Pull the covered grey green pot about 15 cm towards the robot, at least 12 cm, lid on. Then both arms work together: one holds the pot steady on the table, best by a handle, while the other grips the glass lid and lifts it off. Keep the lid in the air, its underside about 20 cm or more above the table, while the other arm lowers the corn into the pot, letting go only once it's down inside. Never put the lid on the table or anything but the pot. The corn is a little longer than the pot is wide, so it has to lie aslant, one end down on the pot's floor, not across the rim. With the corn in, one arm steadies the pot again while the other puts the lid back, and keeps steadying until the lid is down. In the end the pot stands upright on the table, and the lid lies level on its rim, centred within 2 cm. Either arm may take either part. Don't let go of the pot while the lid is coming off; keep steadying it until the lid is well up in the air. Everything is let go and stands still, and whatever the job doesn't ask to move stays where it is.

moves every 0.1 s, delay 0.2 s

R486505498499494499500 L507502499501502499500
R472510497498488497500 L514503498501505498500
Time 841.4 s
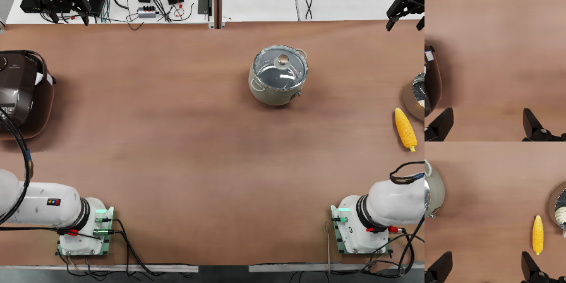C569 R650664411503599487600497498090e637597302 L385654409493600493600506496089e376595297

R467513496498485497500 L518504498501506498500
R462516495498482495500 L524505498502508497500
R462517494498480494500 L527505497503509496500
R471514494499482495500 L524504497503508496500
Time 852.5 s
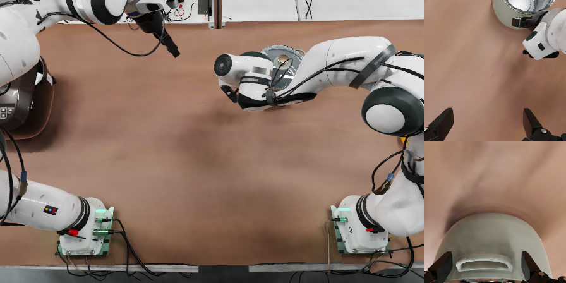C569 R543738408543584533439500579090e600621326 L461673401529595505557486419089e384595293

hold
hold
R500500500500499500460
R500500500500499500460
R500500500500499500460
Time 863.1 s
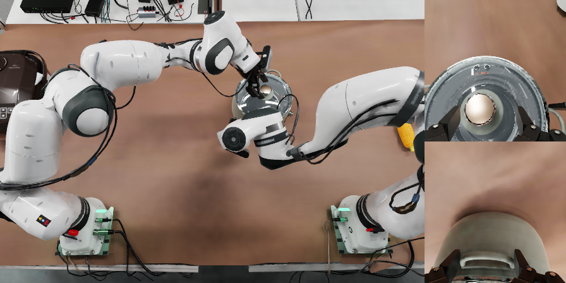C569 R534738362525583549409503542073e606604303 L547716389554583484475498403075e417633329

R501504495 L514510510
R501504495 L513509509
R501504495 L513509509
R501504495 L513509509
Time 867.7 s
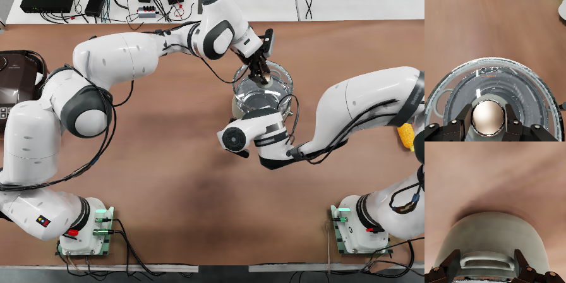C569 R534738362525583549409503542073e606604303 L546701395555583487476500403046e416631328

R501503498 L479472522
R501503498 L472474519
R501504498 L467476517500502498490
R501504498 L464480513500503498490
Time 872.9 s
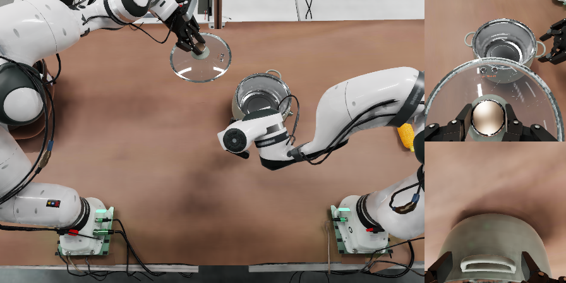C569 R534738361525583550409502542090e607603302 L485688416556582487477500403046e387610323

R497487495
R495473489
R494459487498502501500
R497449486496504501500
R508452499492508504500
R516459512489512507500
R523472524486515509500
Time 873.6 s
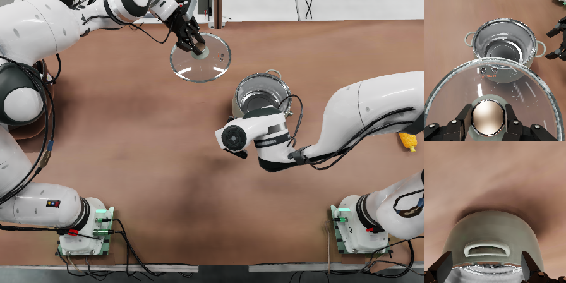C569 R532727358523586547411499545090e610600297 L486688416556582487477500403046e387610323

R524482530484516512500
R523489531483516513500
R522491530483516514500
R522490528484517513500
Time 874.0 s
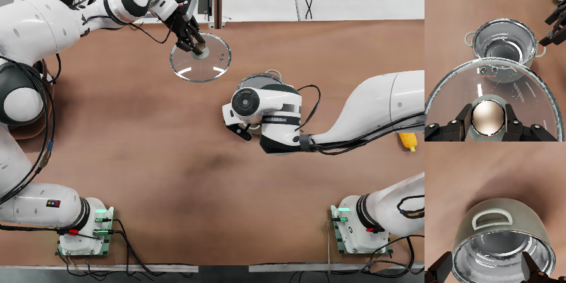C569 R539718366520593531420497560090e617597292 L486688416556582487477500403046e387610323

R522489527484517513500
R526489525485518512500
R529489524486519511500
R521492516490513508500
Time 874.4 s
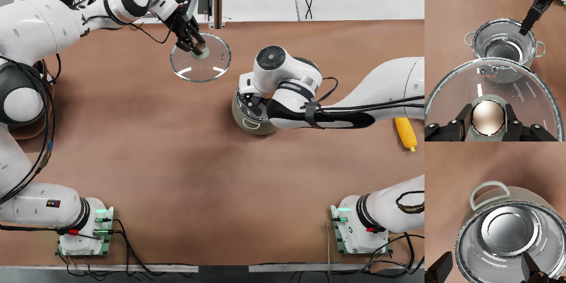C569 R547716374513598516432497573090e620596292 L486688416556582487477500403046e387610323

R525494510491513505500
R528495505491514504500
R528496502491514503500
R535497501492515502500
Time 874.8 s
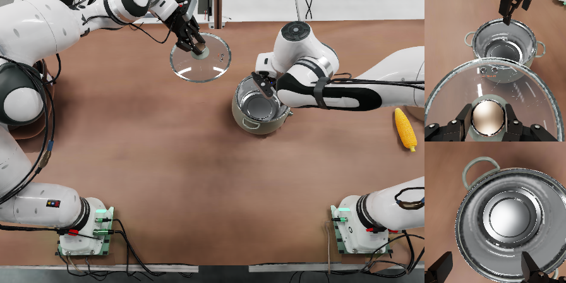C569 R556715381506600506446498584090e623596293 L486688416556582487477500403046e387610323

R540499498493516501500
R542501495494517500500
R545502493495518498500
R545502491495519498500
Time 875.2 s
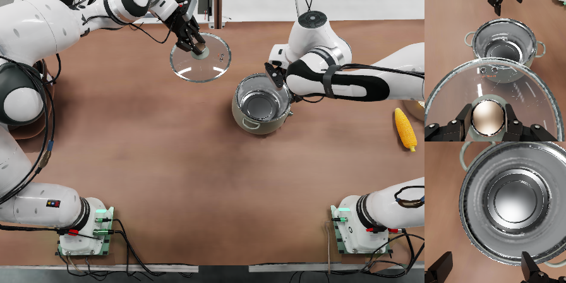C569 R568715383506600500459502591090e625596292 L486688416556582487477500403046e387610323

R542502491495518498500
R543502492495519498500
R543502492495520497500
R540502493496519498500
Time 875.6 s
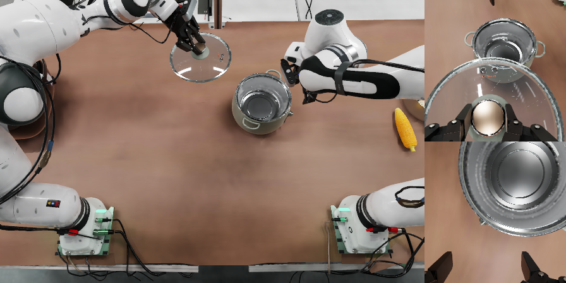C569 R584716383509600496479506598090e627595290 L486688416556582487477500403046e387610323

R541502493496519497500
R543502494496519497500
R539501494496517497500
R542501495496518496500
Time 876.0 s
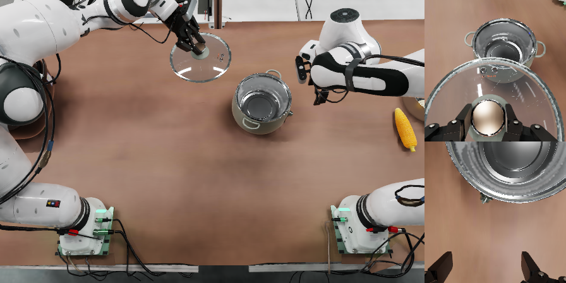C569 R595718383511599492496508600090e629595289 L485688416556582487477500403046e387610323

R544501495496519496500
R540501496497517496500
R542501496497518495500
R544501496496519495500
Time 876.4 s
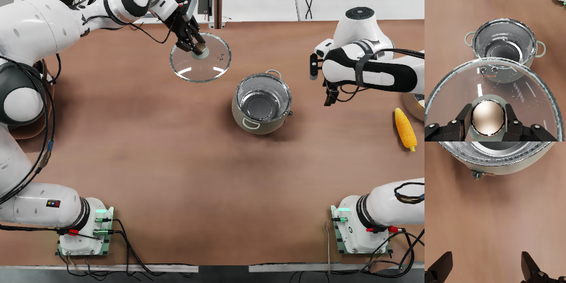C569 R608719382512599488515510598090e631594289 L485688416556582487477500403046e387610323

R538500496496517496500
R540501497496517496500
R543502497496519495500
R538503497496517495500
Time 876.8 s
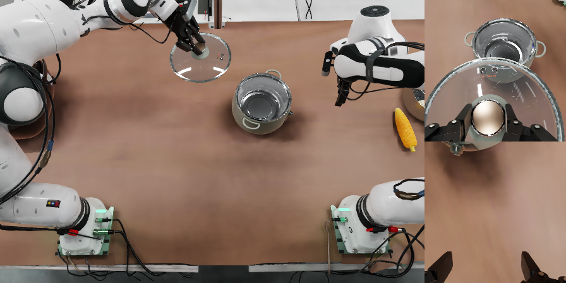C569 R620720382513598484533511594090e632594289 L485688416556582487477500403046e387610323

R540504498496518496500
R542506499495519496500
R538507499495517496500
R540508501495517496500
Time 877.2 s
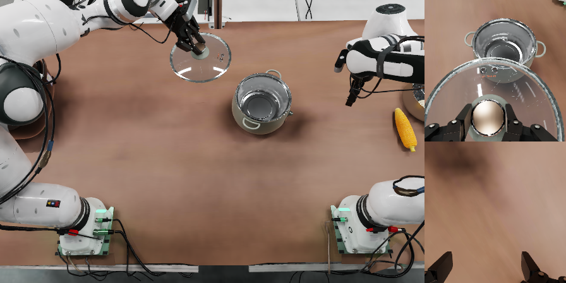C569 R632720381513597481550510586090e634594290 L485688416556582487477500403046e387610323

R541507502495518496500
R537506503495517496500
R541505505494518496500
R543505506494519496500
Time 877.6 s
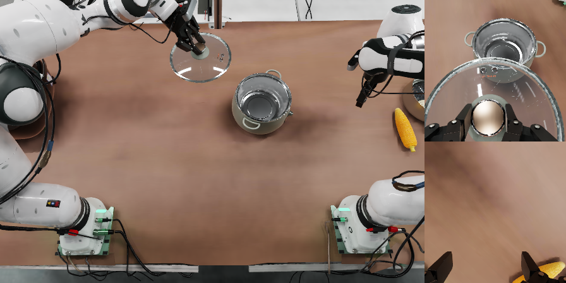C569 R646722380513596477567509574090e636595292 L485688416556582487477500403046e387610323

R540505506494517496500
R543506506494517496500
R545507506494518496500
R542507506494517496500
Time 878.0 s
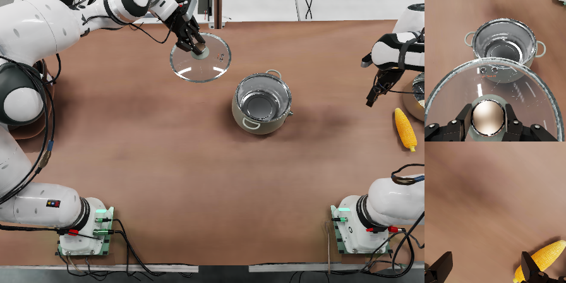C569 R657723380511596473578508562090e638596295 L485688416556582487477500403046e387610323

R545507506494518496500
R546507506494518496500
R545506506494517496500
R547508505494517496500
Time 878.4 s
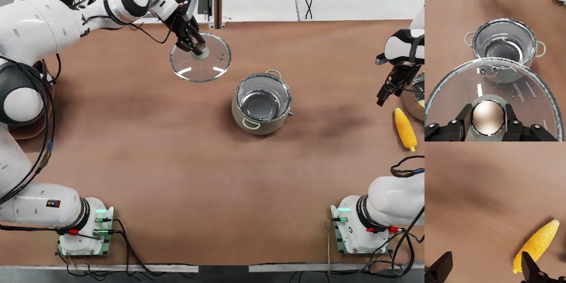C569 R671724380509595469589506545090e641597301 L485688416556582487477500403046e387610323

R548509504494517496500
R549510504494518496500
R549515502494517496500
R548519500494516497500
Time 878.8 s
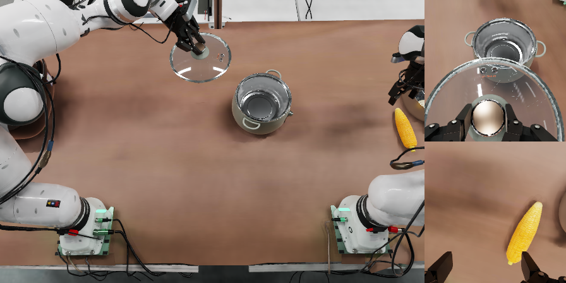C569 R683726380507594466595504530090e644599306 L485688416556582487477500403046e387610323

R544521499494515497500
R534518500495512498500
R523520500496508499500
R515521500497506499500
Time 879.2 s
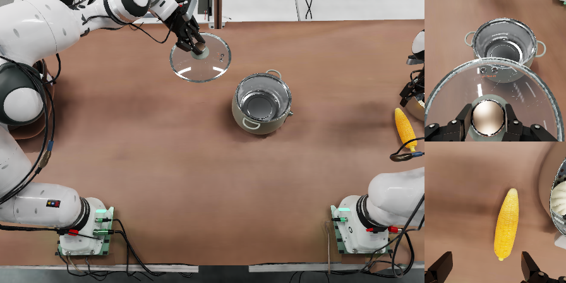C569 R697730378505593463599501515090e649602312 L485688416556582487477500403046e387610323

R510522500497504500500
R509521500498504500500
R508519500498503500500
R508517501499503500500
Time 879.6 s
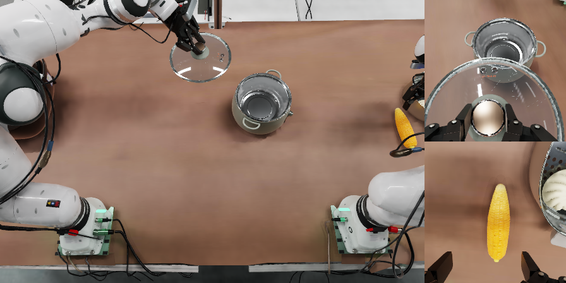C569 R701735376504592460600500510090e651604315 L485688416556582487477500403046e387610323

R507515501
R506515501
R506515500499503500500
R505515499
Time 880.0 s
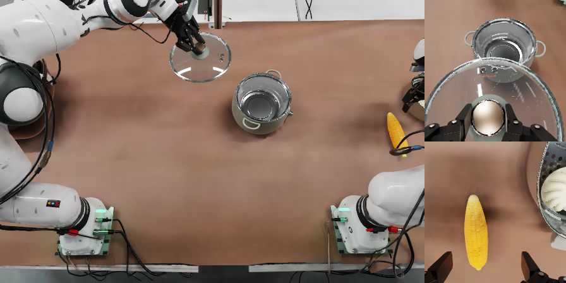C569 R703738375503592460600500508090e652606317 L485688416556582487477500403046e387610323

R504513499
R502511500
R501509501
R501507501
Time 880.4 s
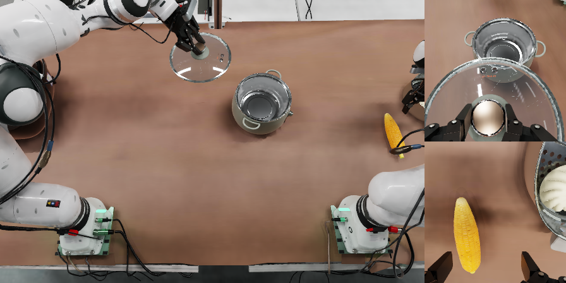C569 R704740375503592460600499507090e653607318 L485688416556582487477500403046e387610323

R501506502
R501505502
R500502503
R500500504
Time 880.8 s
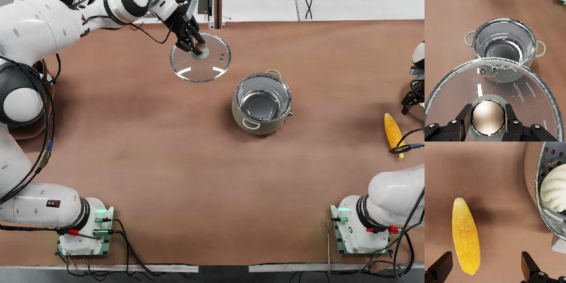C569 R704742374503591459600499506090e653607319 L485688416556582487477500403046e387610323

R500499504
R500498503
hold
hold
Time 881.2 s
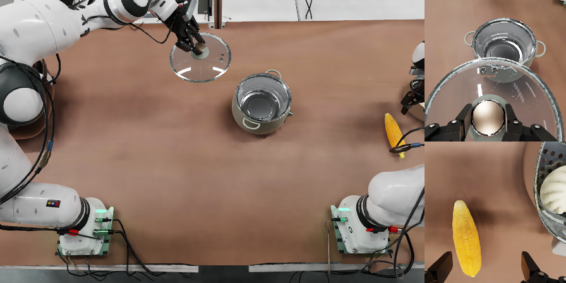C569 R705742375503591460600500505090e653608320 L485688416556582487477500403046e387610323

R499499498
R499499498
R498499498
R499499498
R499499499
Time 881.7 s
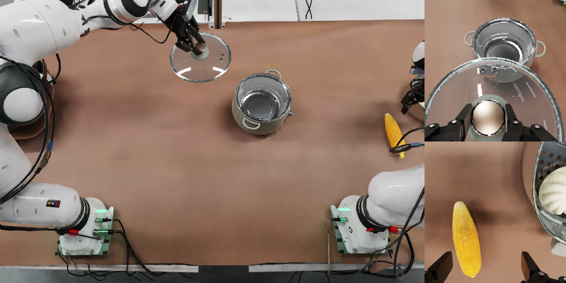C569 R705742375502591460600500505090e653608320 L485688416556582487477500403046e387610323

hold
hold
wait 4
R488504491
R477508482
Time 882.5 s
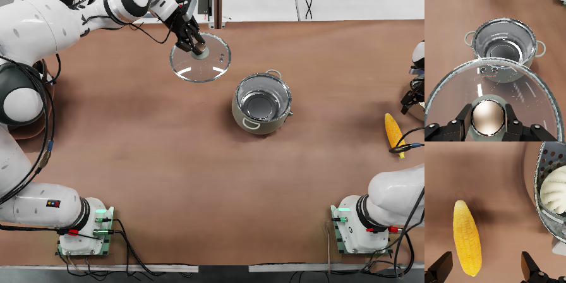C569 R704742375502591459600500505090e653608320 L485688416556582487477500403046e387610323

R466511474
R465517470
R468521470503502499500
R479515477503502498500
R487517481503502498500
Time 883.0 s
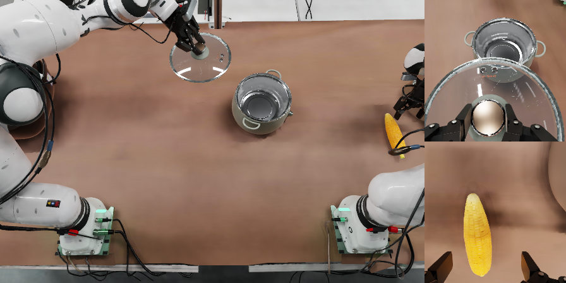C569 R696747368501590457600502506090e652607319 L485688416556582487477500403046e387610323

R494517485503502498500
R496514489503501498500
R498516489503501498493
R500516490503501498493
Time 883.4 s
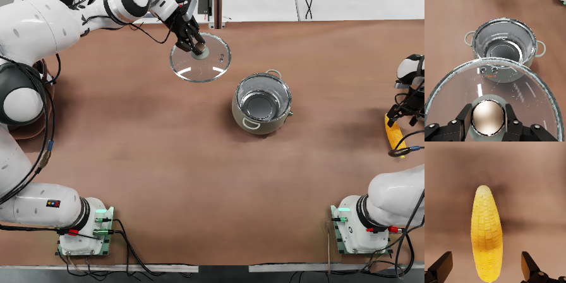C569 R693752364501590457600502506090e651606319 L485688416556582487477500403046e387610323

R500517491503501498494
R501516492502501498500
R501515492
R501514493
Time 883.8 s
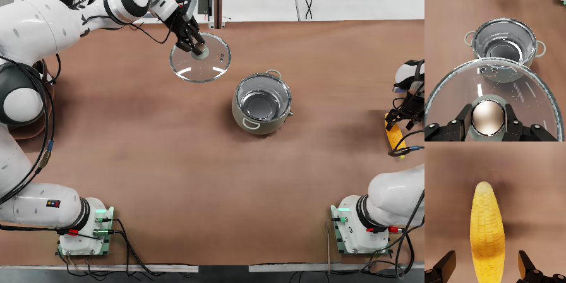C569 R693755362501591458600502506083e651607319 L485688416556582487477500403046e387610323

R501512494
R501511494502501498493
R501510494502501498493
R501509495502501498493
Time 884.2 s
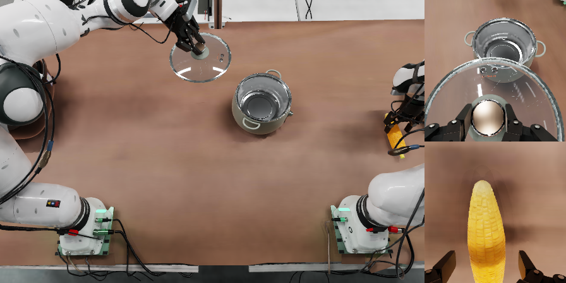C569 R693759361501590457600502506083e652608320 L485688416556582487477500403046e387610323

R501509495502501498500
R501507496502501498500
R501506496502501498500
R501505497502501498500
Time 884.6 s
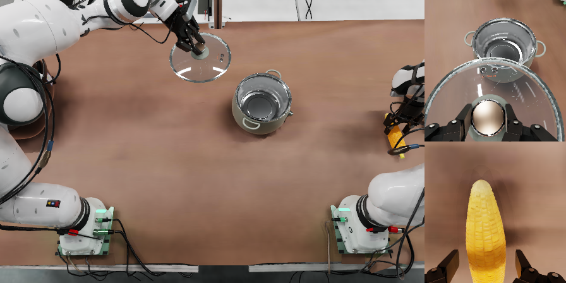C569 R693760360501590457600502506076e652608321 L485688416556582487477500403046e387610323

R501504497503501498500
R501504497503501498500
R501503496
R501501496
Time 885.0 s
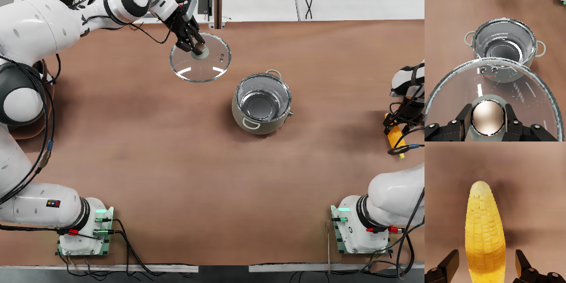C569 R693761360501591458600501505076e652608321 L485688416556582487477500403046e387610323

R500499498
R499497500
R498496501
R498496501
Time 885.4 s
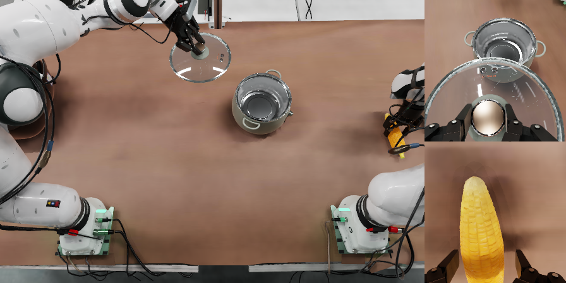C569 R694762359502591459600500504076e653608321 L485688416556582487477500403046e387610323

R499496500
R500498499
hold
hold
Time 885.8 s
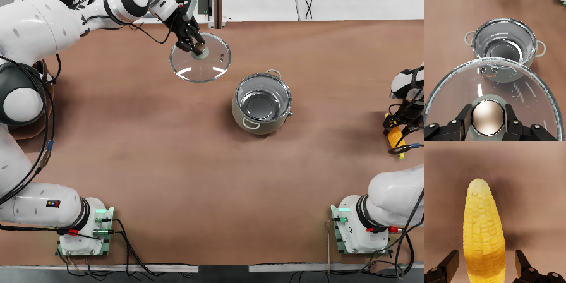C569 R693761360502592460600500505076e652608320 L485688416556582487477500403046e387610323

hold
hold
hold
R500500500499500500460
R500500500499500500460
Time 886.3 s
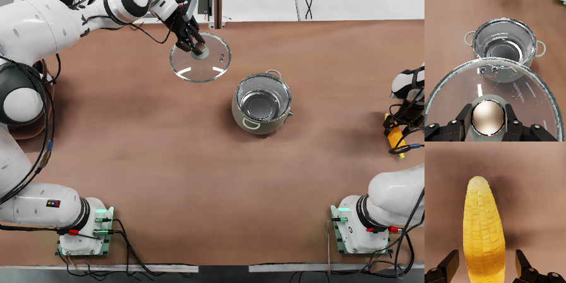C569 R693761359502592460600500505076e652608320 L485688416556582487477500403046e387610323

R500500500499500500460
R500500500499500500460
R500500500499500500460
R500500500499500500460
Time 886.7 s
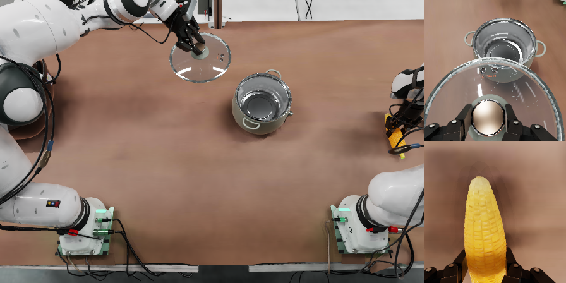C569 R693761359502592460600500505049e652608320 L485688416556582487477500403046e387610323

R500500500499500500460
R500500500499500500460
hold
R501501502
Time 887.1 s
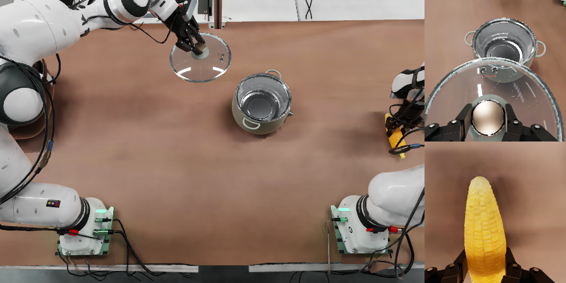C569 R693761359502591459600500505048e652608320 L485688416556582487477500403046e387610323

R501501503
R501501503
R501501502
R501501502
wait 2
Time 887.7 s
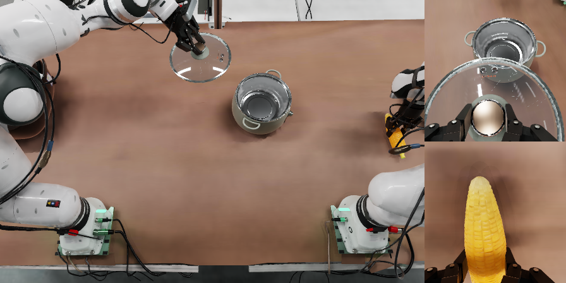C569 R693761359502591459600500505048e652608320 L485688416556582487477500403046e387610323

R500479500501501500490
R499457500503502500490
R495436501505502500490
R490422501508503499490
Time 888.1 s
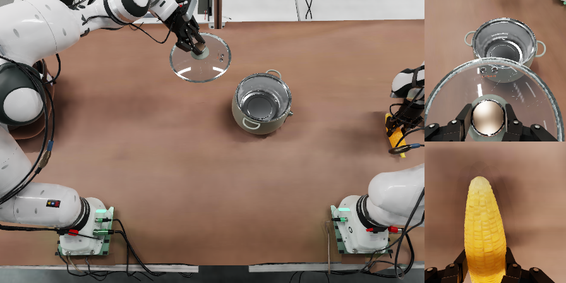C569 R694760360502591459600500504048e652607319 L485688416556582487477500403046e387610323

R479418501509503499490
R467422500510503500490
R452435500511503500490
R441446502511503500490
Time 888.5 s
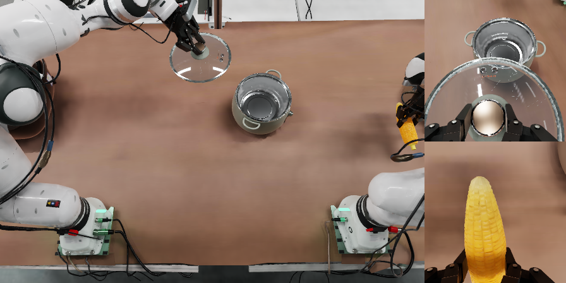C569 R693740363502593463600498501048e648600306 L485688416556582487477500403046e387610323

R437462503510503501490
R437474503509503502490
R442482503508503503490
R445488503508504503490
